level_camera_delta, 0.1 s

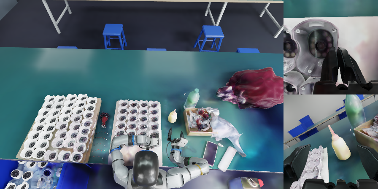R 223 1032 419, 15 -5 99, 88 46 -12, 81. L 71 1150 349, 43 90 1, -3 3 -100, 4. Camera 1184, -1 82 57, 100 1 0

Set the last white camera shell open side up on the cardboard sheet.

R500500500500500500501 L499503499499500500516
